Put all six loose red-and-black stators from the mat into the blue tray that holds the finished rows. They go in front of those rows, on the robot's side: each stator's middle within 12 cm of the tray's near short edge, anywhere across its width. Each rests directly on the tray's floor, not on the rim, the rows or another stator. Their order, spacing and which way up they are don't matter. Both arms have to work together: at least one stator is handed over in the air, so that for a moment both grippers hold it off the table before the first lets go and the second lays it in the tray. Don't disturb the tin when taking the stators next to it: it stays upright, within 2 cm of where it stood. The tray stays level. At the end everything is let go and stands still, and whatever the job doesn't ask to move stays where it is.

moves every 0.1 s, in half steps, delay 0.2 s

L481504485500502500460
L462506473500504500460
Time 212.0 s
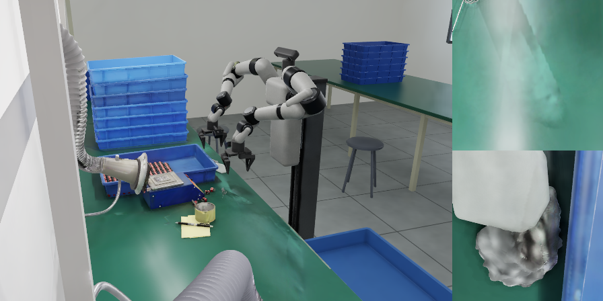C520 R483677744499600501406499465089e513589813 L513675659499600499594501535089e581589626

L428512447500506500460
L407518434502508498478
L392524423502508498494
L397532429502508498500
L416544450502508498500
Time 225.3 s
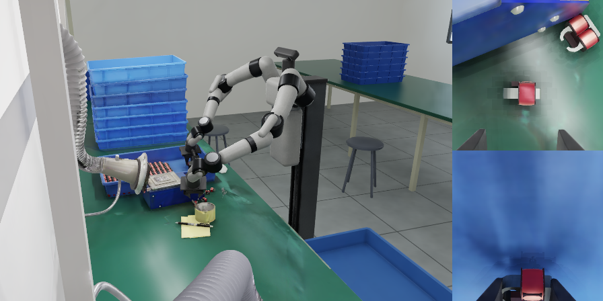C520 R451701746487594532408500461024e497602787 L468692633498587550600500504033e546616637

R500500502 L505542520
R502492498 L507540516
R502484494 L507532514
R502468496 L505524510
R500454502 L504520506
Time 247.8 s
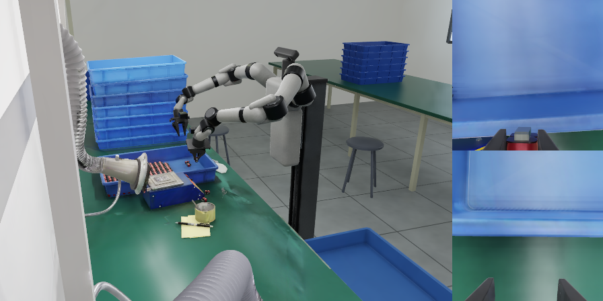C520 R439674782517591461408500462030e513594817 L466675698484590540595503531014e546601639

L495602571500488496490
L495584540500492498490
L496564522500496498490
L495540514
L491524511
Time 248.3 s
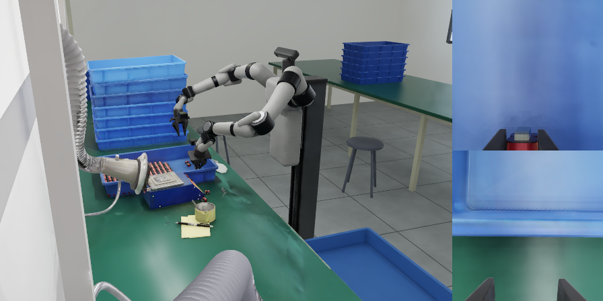C520 R439674782517591461408500462030e513594817 L466697714485591539592499539014e537616649

L493508511
L494502506
L496500502
L494500502
L496500500
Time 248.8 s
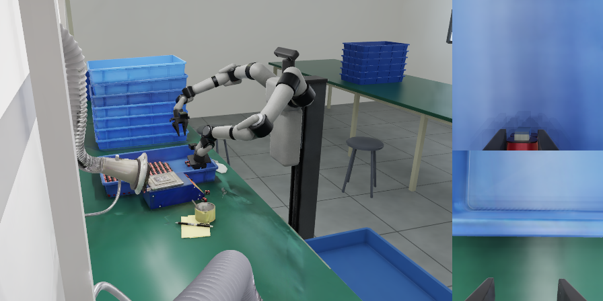C520 R439674782517591461408500462030e513594817 L465700714484591539592499540014e536619651

hold
hold
hold
hold
L500500500500500500522
L500500500500500500522
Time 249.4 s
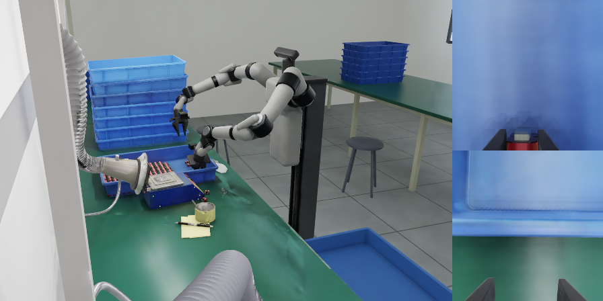C520 R439674782517591461408500462030e513594817 L464700715483591539592500539014e536619651

L500498500500500500518
hold
L502492496
L501484492
L505468486
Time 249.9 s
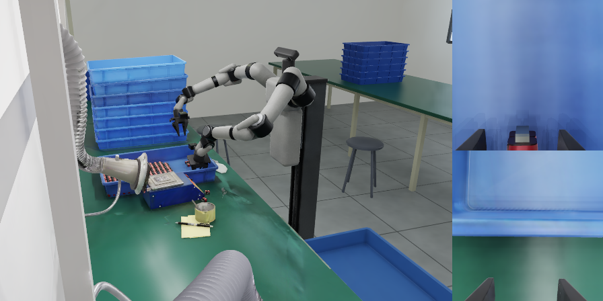C520 R439674782517591461408500462030e513594817 L464699715483591539592500539034e537618650

L507458479
L513434461500494500500
L516414447500490500500
L516402415500488502500
L519406396500486502500
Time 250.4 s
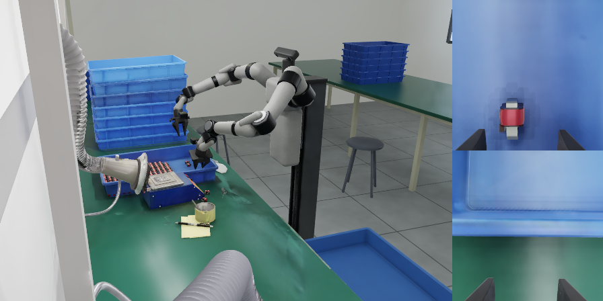C520 R439674782517591461408500462030e513594817 L468687710483590540591500540034e542612644

L527436372500486502500
L531460366502486500500
L532488359504486500500
L534508359504488500500
L535522363504488500500
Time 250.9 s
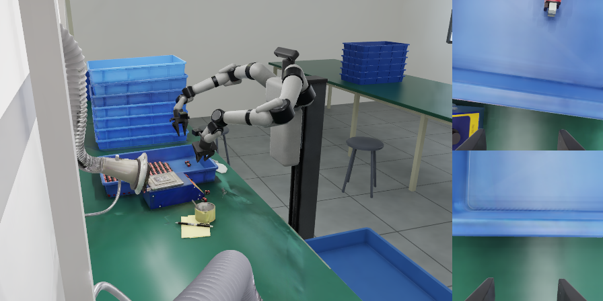C520 R439674782517591461408500462030e513594817 L473673681475589539586502550034e558599631

L535534365504488498500
L531540366502486498500
L529542374502488500500
L521550406502490500500e525524490
L513558433502492498500
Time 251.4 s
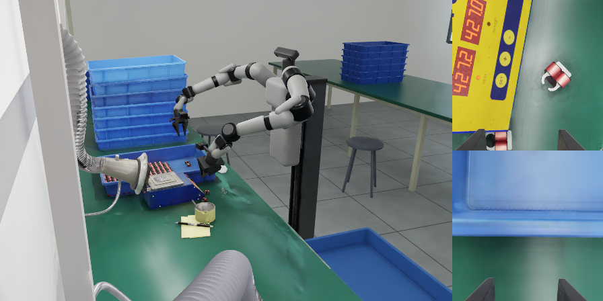C520 R439674782517591461408500461030e513594817 L479680650470587539581502558034e572596626

L505552480
L497538508
L493516517
L495502510
L496496498
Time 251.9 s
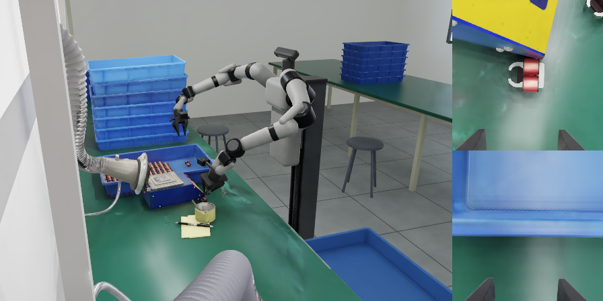C520 R439674782516591461408500462030e513594817 L481691643470587539579500561034e573602625

L498496494
L498496496
L498496494
L500498496
hold
hold
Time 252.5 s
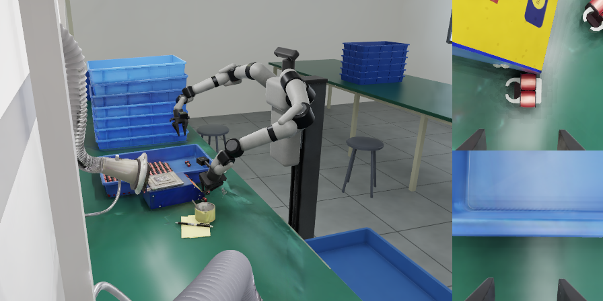C520 R439674782516591461408500461030e513594817 L480690643469587539579500561034e572602625

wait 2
L496512504
L493522511500502500500
L489532515
L488532525
L487528521
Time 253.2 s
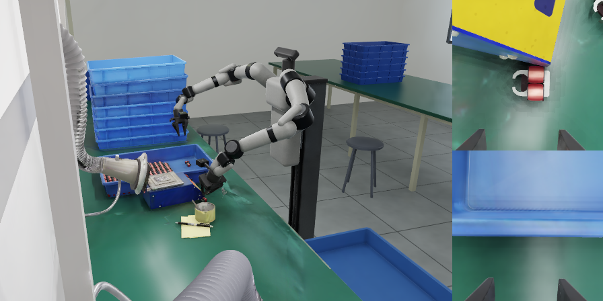C520 R439674782516591461408500461030e513594817 L480694643470587539579500561034e571604626

L487524517
L489520515
L491516515
L491514513
L493514511
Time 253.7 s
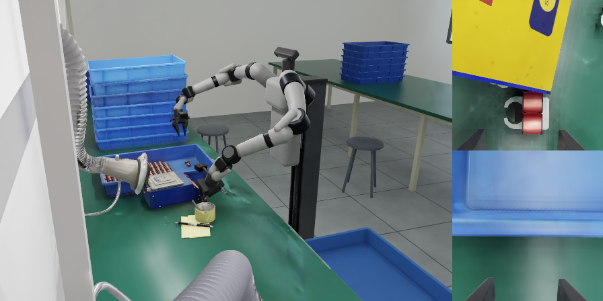C520 R439674782517591461408500461030e513594817 L478699646470587539580500560034e568609627

L493512509
L493510511
L493506509
L495506508
L494504506
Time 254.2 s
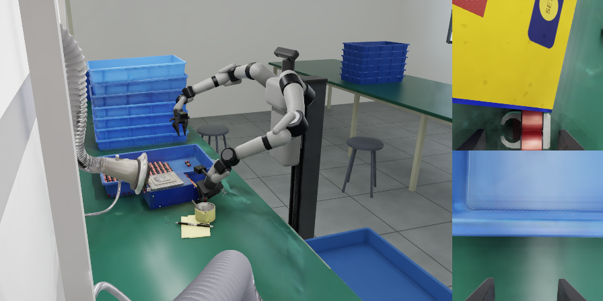C520 R439674782517591461408500461030e513594817 L477702647471587539580500560034e567611627

L496502504
L496500504
L496500504
L496500504
L496500504
hold
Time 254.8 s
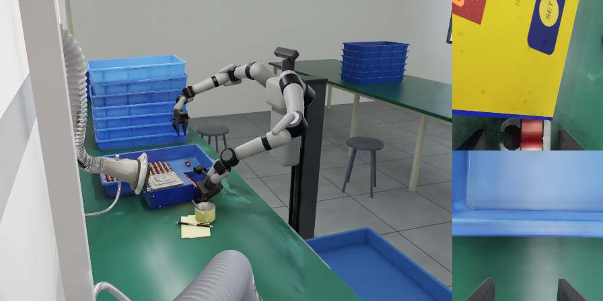C520 R439674782516591461408500461030e513594817 L476702647470587539580500560034e567611628

hold
hold
hold
L502500500500502500479
L502500502502502500479
L504502502502500500488
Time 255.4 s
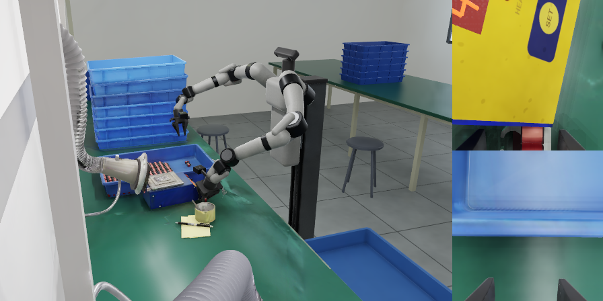C520 R439674782516591461408500461030e513594817 L476702648470587539580501560026e567611628

L504502502500500500492
L502502502500500498492
L502502502500500498492
L504496502
L506492498
L507484491
L509478489
L511466487
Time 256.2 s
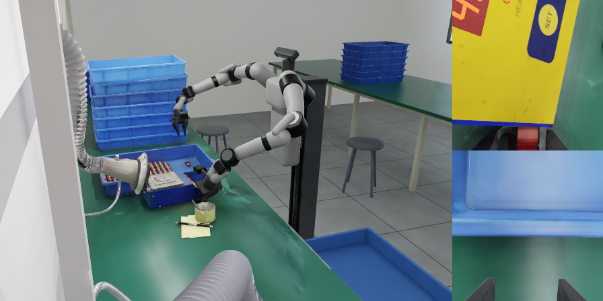C520 R439674782516591461408500461030e513594817 L477701647469587539580501560022e568610627

L513458489502502500490
L514436499500504498490
L513418511500506498490
L494408561500510500490
L481414596498510500490
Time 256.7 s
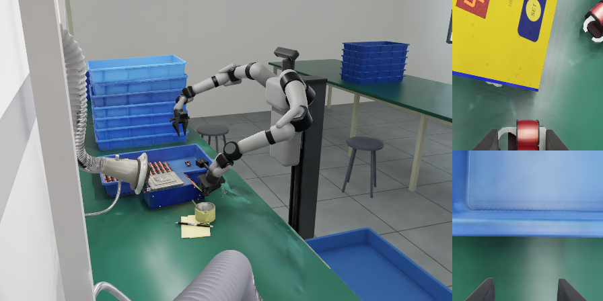C520 R439674782516591461408500461030e513594817 L479689647471586541581500558022e570604626

L473440632500512500490
L464460645500512502490
L466484647500510500490
L468496649502512500490
L466502651502512500490
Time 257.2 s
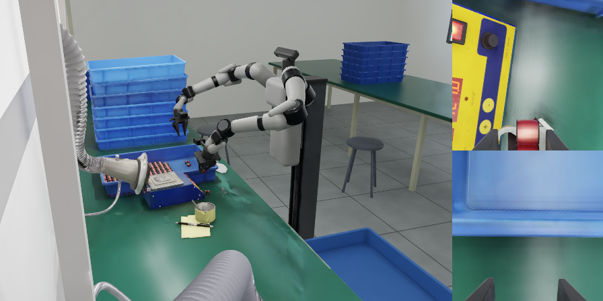C520 R439674782516591461408500461030e513594817 L473677675474587542585501552022e562601629

L466506651500512500490
L468528643500510500490
L470546638500512500490
L477576606500510498490
L482590583500510498490e461570567
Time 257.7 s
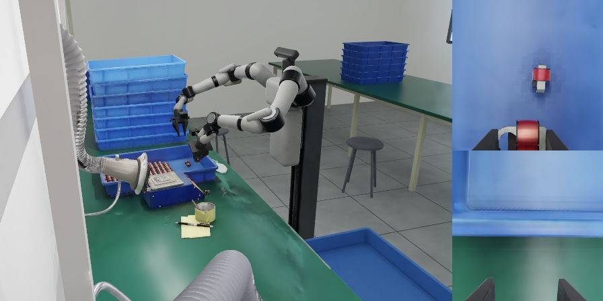C520 R439674782516591461408500461030e513594817 L464681710477586545590501544022e544613641

L487580549e479556546
L498564532
L501538518
L497526510
L499510508
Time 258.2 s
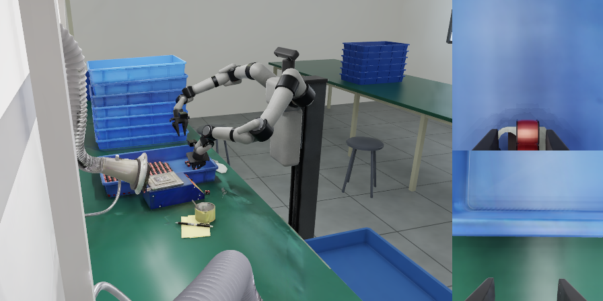C520 R439674782516591461408500461030e513594817 L461699721480587545591500541022e537624652

L500504506
hold
hold
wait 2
L500500500500502500519
L500500500500502500518
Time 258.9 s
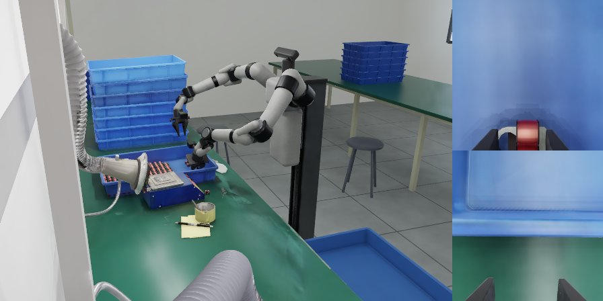C520 R439674782516591461408500461030e513594817 L461700722480587545591500540022e537626654

L500500500500502500514
L502500500
L504492496
L505482490
L509464479498502500500
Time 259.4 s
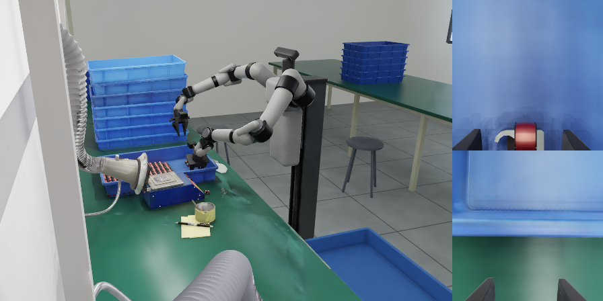C520 R439674782516591461408500461030e513594817 L461700722480587546592500540038e537624653

L510454469496502500500
L518430441482512499500
L526410418470522498500
L524408386462526501500
L523422364458526503500
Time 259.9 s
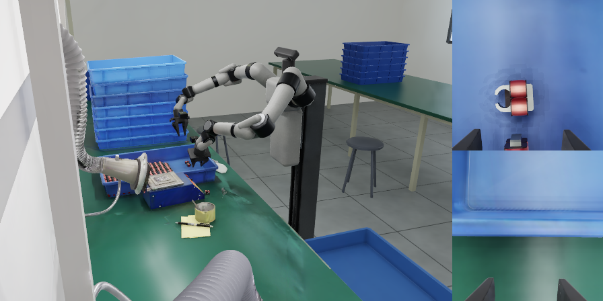C520 R439674782516591461408500461030e513594817 L466687714486591539595502530038e540613647

L529458346458528501500
L531476343460528499500
L531490343460528499500
L531500345460528501500
L527504344462528501500
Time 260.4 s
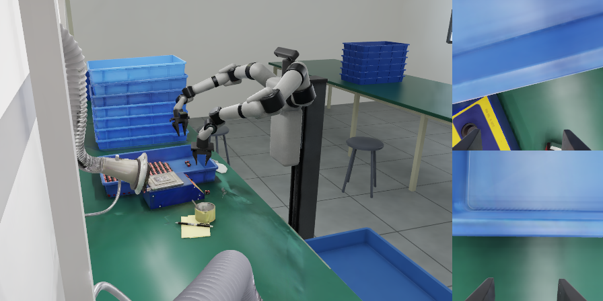C520 R439674782516591461408500461030e513594817 L474677680492599509600508501038e548589639

L531508341462526501500
L529512346462526501500
L528516354462526501500
L518526378468522500500e521508488
L509534405476518502500e511520489
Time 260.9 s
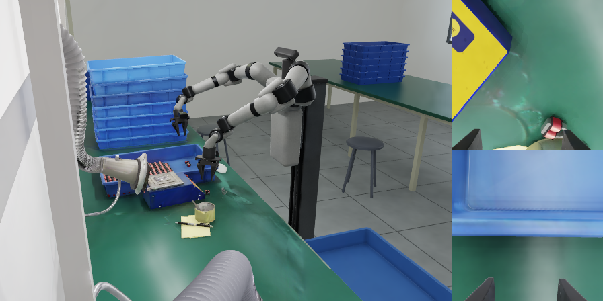C520 R439674782516591461408500461030e513594817 L482682642491597477596503473038e557582636

L504540446490508501500
L502542476
L498524496
L494508504
L494498504
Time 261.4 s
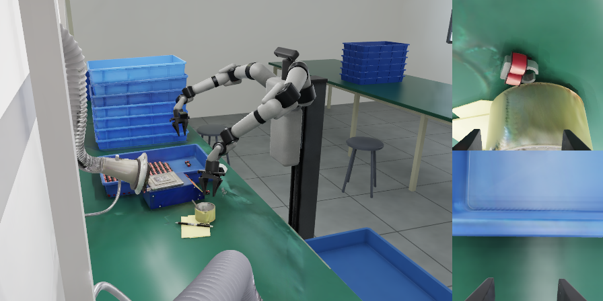C520 R439674782516591461408500461030e513594817 L484690628489594467594499467038e559585634

L494496502
L494496502
L494496502
L496498500
L496498500
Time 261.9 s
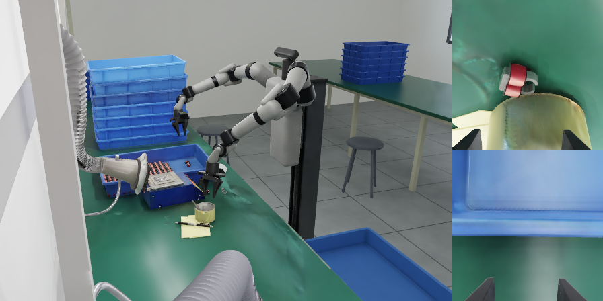C520 R439674782516591461408500461030e513594817 L484690628489594468594500466038e559586634

hold
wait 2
L498514496
L498528494
L497540492
L502546494500498498500
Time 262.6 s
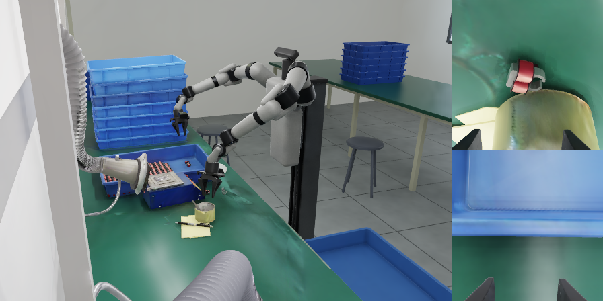C520 R439674782516591461408500461030e513594817 L482691627487594467594501466038e558587634

L498540494
L495534492
L495528492
L500524494
L500520498
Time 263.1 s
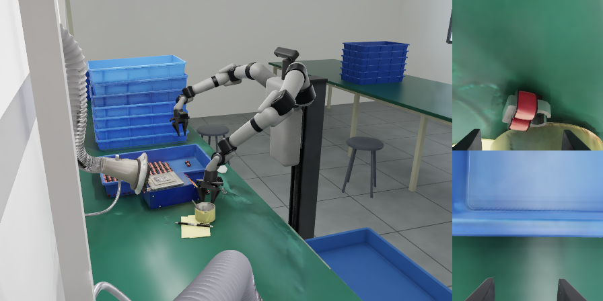C520 R439674782517591461408500461030e513594817 L481699625488594467594500467038e555593635

L500516498
L500514498
L500512498
L500508498
L500506500
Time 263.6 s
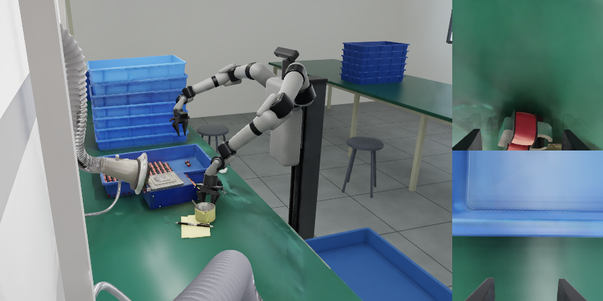C520 R439674782516591461408500461030e513594817 L481703624488594467594500467038e554595635

hold
hold
L502502502500500500475
L504502502500500500475
L504502502500500500485
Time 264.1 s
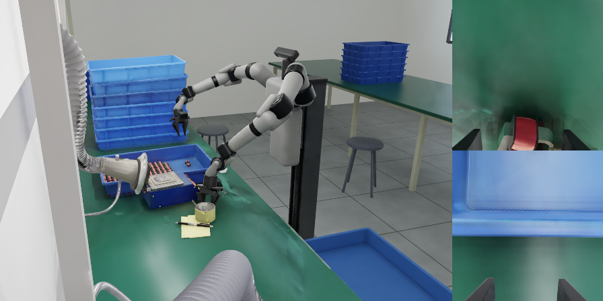C520 R439674782516591461408500461030e513594817 L481703624488594467594500467027e554596635

L502502500500498500490
L502502502500498500490
L504504500500500500490
L502496502
L502490506
L505480508
L504474504
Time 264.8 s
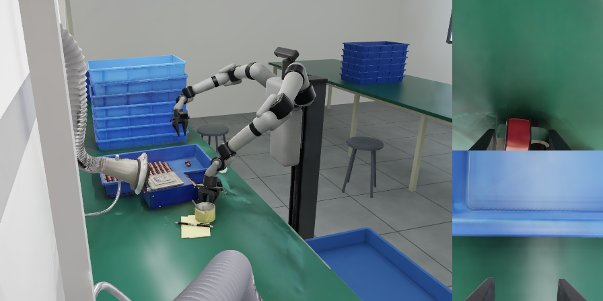C520 R439674782516591461408500461030e513594817 L481703626487594468594501466024e554595635

L502462506498494500490
L505456510500492498490
L503440536502488498490
L498426554502482500490
L482422593504478500490
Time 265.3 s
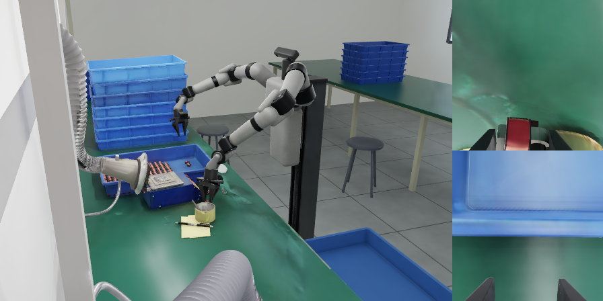C520 R439674782516591461408500461030e513594817 L482695630489594469595501470024e555590635

L474428616504476500490
L463438637506476500490
L462444645508478499490
L464456645506476500490
L466466647506476500490
